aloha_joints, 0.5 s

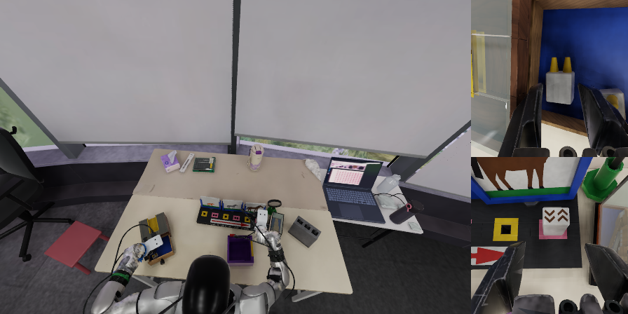R joints -39 -42 4 -6 95 70 -62, 356 -181 74, 65 -2 -76, -4 -100 -1, 54. L joints 30 78 17 -15 -18 21 -39, 206 331 38, 46 -9 -89, -75 -57 -33, 32. Camera -56 -62 1019, 67 3 -74, 8 -100 3
[0.530, 1.362, 0.299, -0.254, -0.312, 0.368, -0.673, 0.39, -0.672, -0.727, 0.070, -0.101, 1.651, 1.227, -1.088, 0.67]

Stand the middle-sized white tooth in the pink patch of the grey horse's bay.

[0.449, 1.358, 0.200, -0.221, -0.308, 0.366, -0.649, 0.38, -0.672, -0.727, 0.070, -0.101, 1.651, 1.227, -1.088, 0.68]
